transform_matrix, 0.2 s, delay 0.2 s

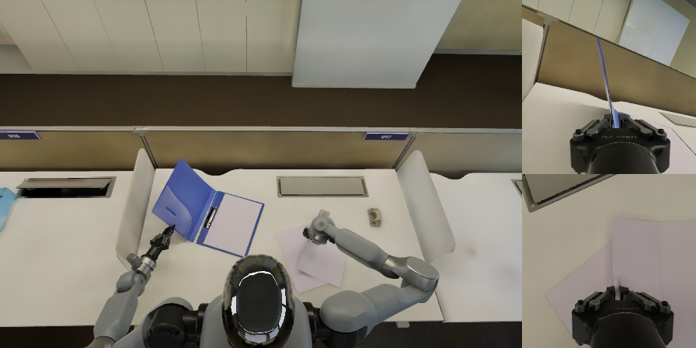R 436 -265 156, 25 -1 -97, -39 -92 -9, 8. L 469 376 224, 91 -38 -13, -32 -88 35, 12. Camera -123 13 1502, 57 -3 -82, -2 -100 3
right matrix: 0.886 -0.386 0.255 0.436 -0.396 -0.918 -0.015 -0.265 0.239 -0.088 -0.967 0.156; gripper: 0.008
left matrix: 0.245 -0.322 0.914 0.469 0.278 -0.880 -0.385 0.376 0.929 0.348 -0.126 0.224; gripper: 0.012

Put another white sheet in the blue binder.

right matrix: 0.889 -0.378 0.257 0.440 -0.392 -0.920 0.003 -0.252 0.235 -0.103 -0.966 0.157; gripper: 0.000
left matrix: 0.246 -0.322 0.914 0.469 0.277 -0.881 -0.384 0.376 0.929 0.347 -0.127 0.223
